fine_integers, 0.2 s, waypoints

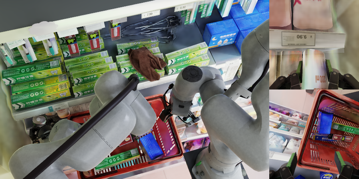R 274 -213 -76, 2 11 -99, -35 93 9, 84. L 448 356 -164, 81 25 -53, -29 96 1, 51. Camera -268 113 1250, 47 -14 -87, -28 -96 0
27357,-21260,-7615,-5523,30517,1584,8396,44788,35611,-16388,-3124,21136,1862,5146

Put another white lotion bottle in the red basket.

27348,-21263,-7623,-5506,30519,1567,8390,40585,34725,-15357,-3466,21183,1971,1206
